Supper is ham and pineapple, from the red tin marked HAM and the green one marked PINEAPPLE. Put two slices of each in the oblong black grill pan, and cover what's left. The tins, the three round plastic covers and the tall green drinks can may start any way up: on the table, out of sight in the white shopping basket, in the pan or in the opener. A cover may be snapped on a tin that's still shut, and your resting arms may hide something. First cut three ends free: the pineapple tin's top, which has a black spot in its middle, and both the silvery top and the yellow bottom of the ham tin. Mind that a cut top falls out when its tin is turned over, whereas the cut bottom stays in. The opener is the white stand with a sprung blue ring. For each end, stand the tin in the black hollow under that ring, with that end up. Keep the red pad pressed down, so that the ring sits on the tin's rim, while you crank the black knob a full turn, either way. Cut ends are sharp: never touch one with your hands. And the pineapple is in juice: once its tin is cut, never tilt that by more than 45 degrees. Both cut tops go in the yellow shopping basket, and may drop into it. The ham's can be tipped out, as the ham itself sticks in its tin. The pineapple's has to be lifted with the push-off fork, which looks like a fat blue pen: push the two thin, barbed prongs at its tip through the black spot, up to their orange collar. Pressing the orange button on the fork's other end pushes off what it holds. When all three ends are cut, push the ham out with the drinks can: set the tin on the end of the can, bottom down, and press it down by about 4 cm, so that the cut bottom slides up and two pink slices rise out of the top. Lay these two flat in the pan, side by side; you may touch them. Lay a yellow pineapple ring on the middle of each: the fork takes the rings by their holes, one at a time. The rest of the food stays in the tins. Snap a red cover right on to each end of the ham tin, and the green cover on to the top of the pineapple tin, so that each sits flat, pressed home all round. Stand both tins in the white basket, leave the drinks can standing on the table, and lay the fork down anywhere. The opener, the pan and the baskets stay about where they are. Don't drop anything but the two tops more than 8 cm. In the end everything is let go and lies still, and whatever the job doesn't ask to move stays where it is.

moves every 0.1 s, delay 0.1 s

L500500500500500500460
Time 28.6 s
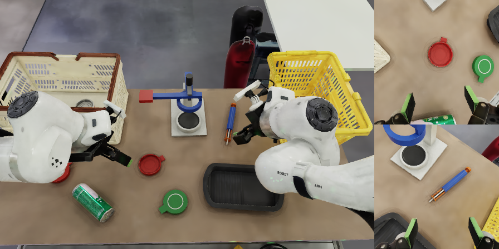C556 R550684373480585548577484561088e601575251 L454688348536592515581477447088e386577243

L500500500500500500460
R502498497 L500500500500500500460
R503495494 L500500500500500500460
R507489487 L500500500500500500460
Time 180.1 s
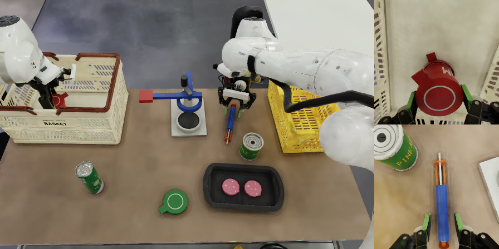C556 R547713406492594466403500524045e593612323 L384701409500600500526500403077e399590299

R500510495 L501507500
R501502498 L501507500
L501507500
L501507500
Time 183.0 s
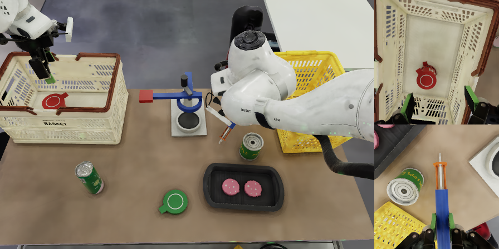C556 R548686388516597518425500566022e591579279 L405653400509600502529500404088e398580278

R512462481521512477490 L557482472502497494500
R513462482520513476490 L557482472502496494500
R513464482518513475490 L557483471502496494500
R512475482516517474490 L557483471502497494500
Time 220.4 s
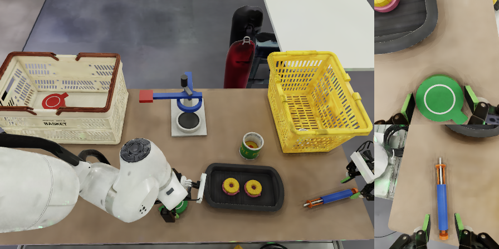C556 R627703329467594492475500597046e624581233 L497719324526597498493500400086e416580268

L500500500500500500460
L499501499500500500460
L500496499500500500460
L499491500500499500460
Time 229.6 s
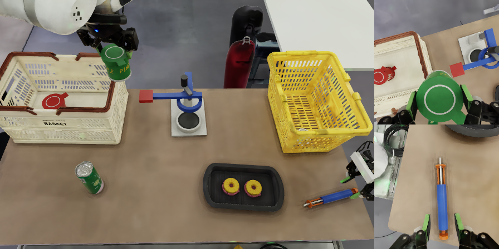C556 R627703329467594492475500597046e624581233 L450636402503597525599500489077e405579273

L442522518500496500490
L445524516501496500490
L447524516501496499490
L460532512
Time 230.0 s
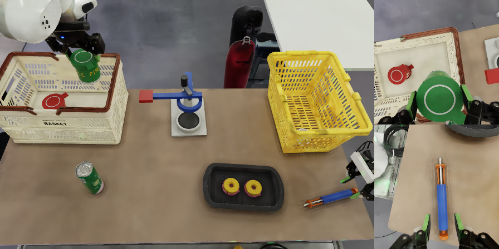C556 R627703329467594492475500597046e624581233 L425646408500597526600501497077e401579274

L470539510500499499490
L489549506
L496554504
L501556501
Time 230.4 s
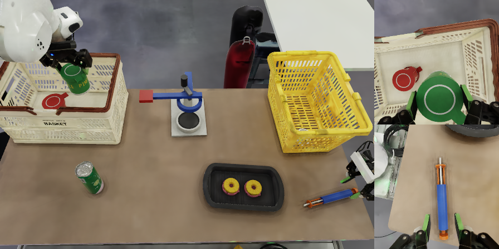C556 R627703329467594492475500597046e624581233 L414664411500597525600500499077e401580277

L500556501
L500553501
L501552501
L501542502
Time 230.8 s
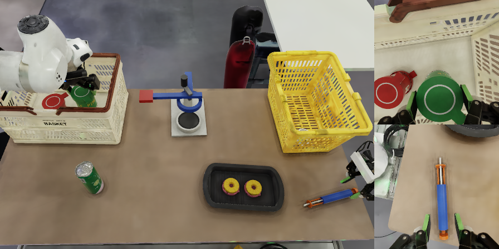C556 R627703329467594492475500597046e624581233 L414689410500597525600500499077e405583284

L501534502
L501520502
L500512501
L500507500
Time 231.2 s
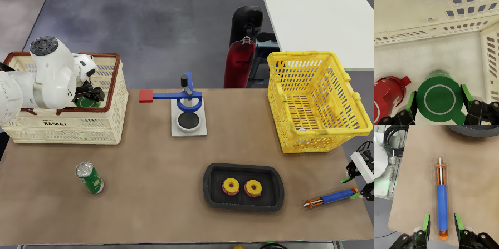C556 R627703329467594492475500597046e624581233 L414701411501597526600500499077e408586290

L500508500
L500508500
L500508500
L500508499
L500508499
L500508499
L500508499
L500508499
L500508499
R500500500500500500540 L500508499500499500514
R500500500500500500540 L500507499500499500511
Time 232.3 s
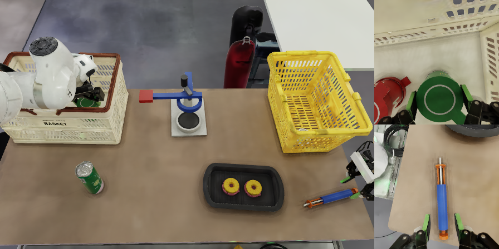C556 R627703329467594492475500597047e624581233 L414701411501597526600499499077e408586290

R500500500500500500540 L500507499500500501511
R500500500500500500530 L501503501500500500506
R500500500500500500521 L501491501
R500500500500500500512 L499487499
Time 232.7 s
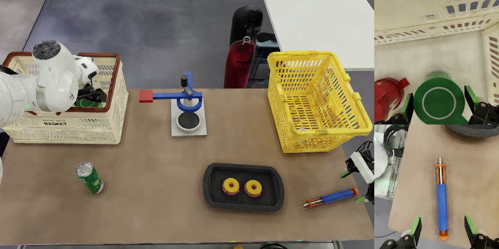C556 R627703329467594492475500597081e624581233 L415703411501596526600500499088e409586290

L499477499
L499470500
L499463499
L499463499
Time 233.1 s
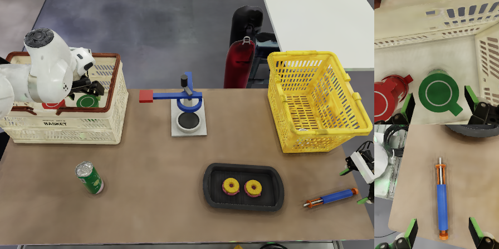C556 R627703329467594492475500597088e624581233 L415693411502596526600499499088e406584286

L499464499
L499465499
L499464499
L499464499
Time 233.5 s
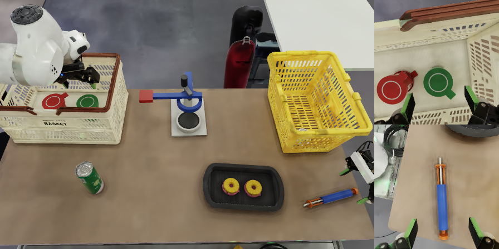C556 R627703329467594492475500597088e624581233 L415677411502596526600499499088e403581280

L499465499
L499468499
L499477500
L499485500
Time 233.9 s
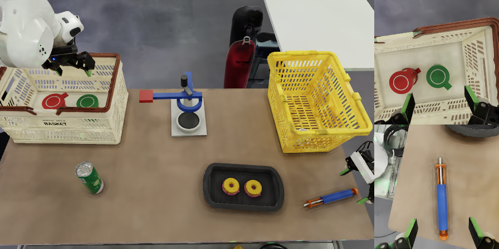C556 R627703329467594492475500597088e624581233 L415663411502597526600499499088e401580277

L499495500
hold
hold
hold
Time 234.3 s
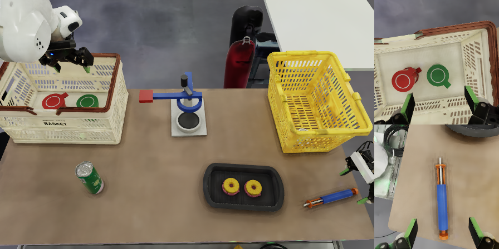C556 R627703329467594492475500597088e624581233 L415661411501597526600499499088e400580276

hold
hold
hold
hold
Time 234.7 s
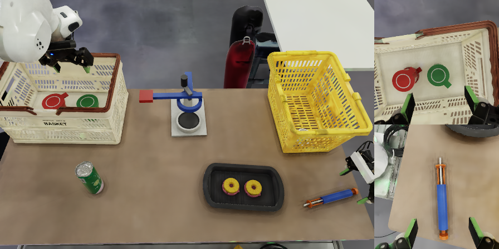C556 R627703329467594492475500597088e624581233 L414661411501597526600499499088e400580276

hold
hold
hold
hold
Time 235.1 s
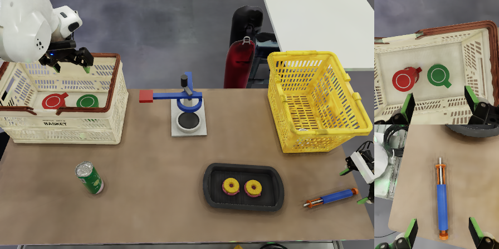C556 R627703329467594492475500597088e624581233 L414661411501597526600499499088e400580276

hold
hold
hold
hold
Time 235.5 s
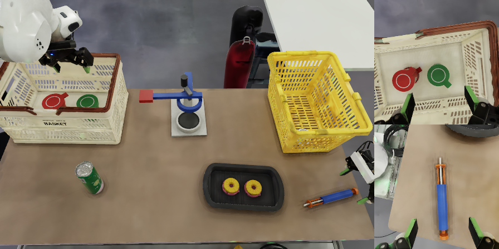C556 R627703329467594492475500597088e624581233 L414661411501597526600499499088e400580276

hold
hold
hold
hold
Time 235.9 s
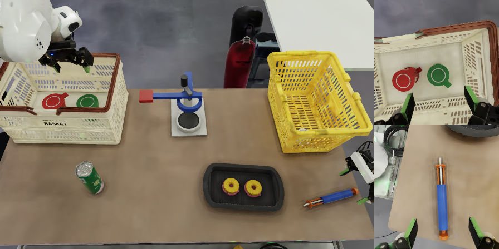C556 R627703329467594492475500597088e624581233 L414661411501597526600499499088e400580276

done
